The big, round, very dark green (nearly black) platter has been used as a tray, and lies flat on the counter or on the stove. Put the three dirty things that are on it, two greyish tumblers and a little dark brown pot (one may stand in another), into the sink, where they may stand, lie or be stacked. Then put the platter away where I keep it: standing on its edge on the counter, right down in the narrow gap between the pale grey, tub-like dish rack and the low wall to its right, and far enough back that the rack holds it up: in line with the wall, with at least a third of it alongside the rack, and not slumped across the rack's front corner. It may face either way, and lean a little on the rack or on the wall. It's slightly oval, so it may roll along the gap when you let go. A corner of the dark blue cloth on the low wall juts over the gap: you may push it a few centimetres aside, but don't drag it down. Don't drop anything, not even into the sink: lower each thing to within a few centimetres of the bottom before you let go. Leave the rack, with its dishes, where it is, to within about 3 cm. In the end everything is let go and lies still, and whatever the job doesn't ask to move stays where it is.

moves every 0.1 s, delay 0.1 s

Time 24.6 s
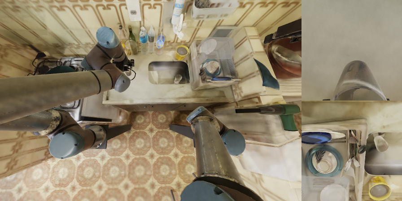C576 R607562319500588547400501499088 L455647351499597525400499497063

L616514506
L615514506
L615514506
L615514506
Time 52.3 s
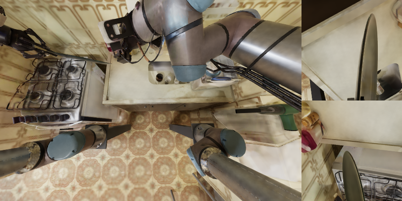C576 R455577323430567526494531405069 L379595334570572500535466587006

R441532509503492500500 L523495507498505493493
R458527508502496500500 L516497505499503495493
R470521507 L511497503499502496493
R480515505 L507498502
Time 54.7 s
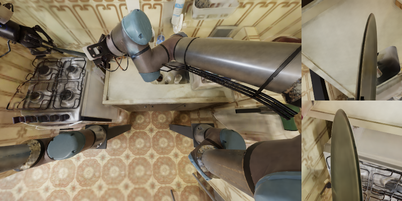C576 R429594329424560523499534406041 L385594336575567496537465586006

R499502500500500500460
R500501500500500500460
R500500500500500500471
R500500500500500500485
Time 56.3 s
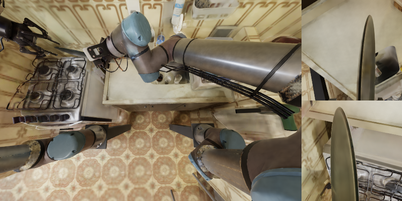C576 R430595329424561524497533406006 L380588337575566496537465586049

R555489493482526498494 L459464502
R570486491477533498494 L465469502
R584484489473539497494 L473477501
R594482487470544497494 L480483501
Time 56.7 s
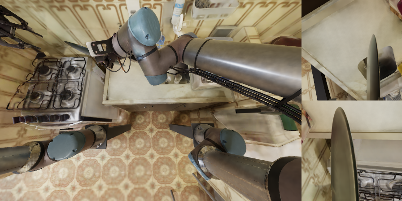C576 R443593327431566530476518405006 L370580337575566496536465586049

R599482486468547497494 L486489501
R603481484467548496494 L490492501
R604481484467549496494 L493496501
R605481483466549496494 L496498501
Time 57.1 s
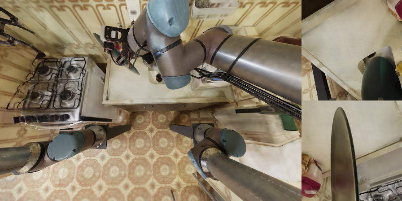C576 R467588324446577534441495419006 L367577337575566496536465586049

R605481483466549496494 L497499501
R605481482466550496494
R607479483468547496494
R609477484470545497494
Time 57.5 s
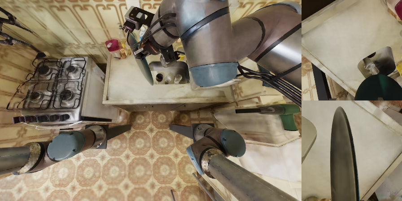C576 R492584321463588529414479454006 L366577337575566495537465586049

R611474486475538497494
R611471488479532498494
R611468491485523499494
R610466493489516499494
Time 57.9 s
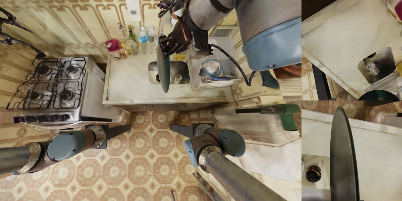C576 R516579318472594521404475484006 L366577337575566495537465586049

R609464496493510500494
R609463497496505500494
R609464500498503500494
R609466501
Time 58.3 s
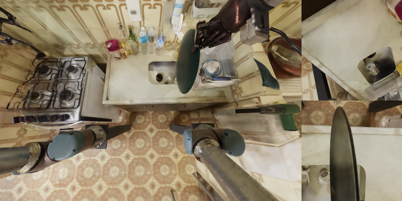C576 R543571318475595517403475496006 L366577337575566495537465586049

R610470504
R610473507
R611478511
R611483515
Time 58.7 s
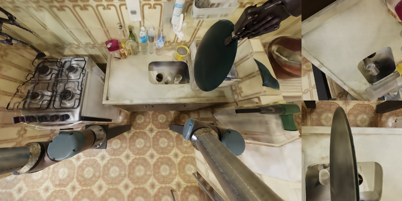C576 R573562320475595517403475498006 L366577337575566495537465586049

R612489519
R612494522
R612497524
R612500526
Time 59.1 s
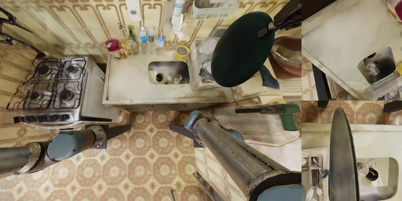C576 R597560324475595517403475498006 L366577337575566495537465586049

R612501526
R612502527
R612503527
R612503527
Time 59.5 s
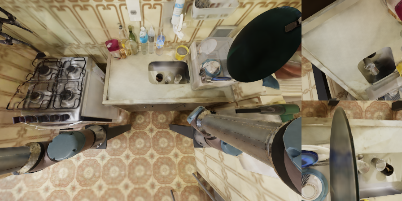C576 R627560331475595517403475498006 L366577337575566495537465586049

R612503527
R611503527
R602503525
R593503523
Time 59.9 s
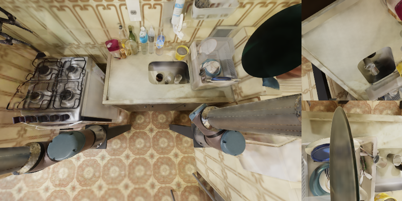C576 R654561338475595517403475498006 L366577337575566495537465586049

R576502518
R561502515
R544501510
R531501507
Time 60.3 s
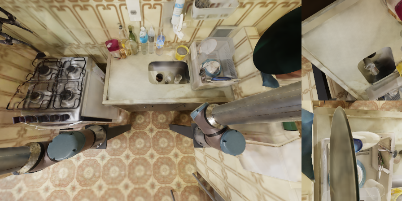C576 R671561343475595517403475498006 L366577337575566495537465586049

R521501505
R514500503
R509500502
R505500501
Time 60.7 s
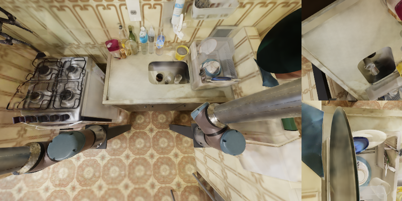C576 R676561344475595517403475498006 L366577337575566495537465586049

R503500500
hold
hold
hold
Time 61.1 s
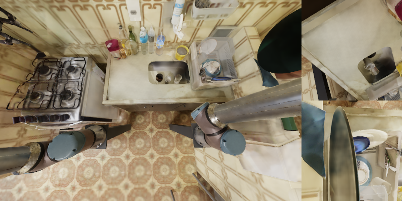C576 R677561344475595517403475497006 L366577337575566495537465586049

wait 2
R500505503
R501511506498500501494
R503523513496500502494
R504534518494501502494
R506546519492501502494
R507554519491501501494
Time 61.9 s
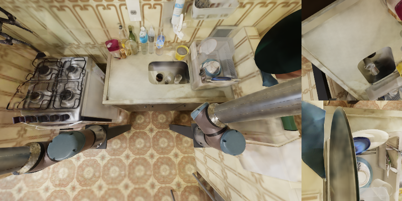C576 R678566346474595514404474498006 L366577337575566495537465586049

R506562517490501501494
R506567514490500501494
R505565511491500500494
R504562509493500500494
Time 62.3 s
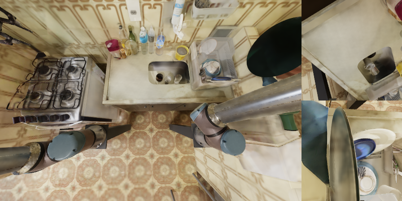C576 R680580350473596507404473501006 L366577337575566495537465586049

R503558506495500500494
R502554504497500500494
R501552502
R501550501
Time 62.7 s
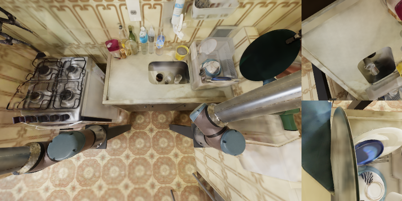C576 R681595352473596502404473502006 L366577337575566495537465586049

R500548501
R500547500
R499543500
R499541500
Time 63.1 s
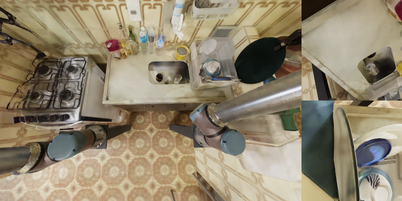C576 R681607352473596502404473502006 L366577337575566495537465586049

R499534500
R499528500
R499521500
R499515500
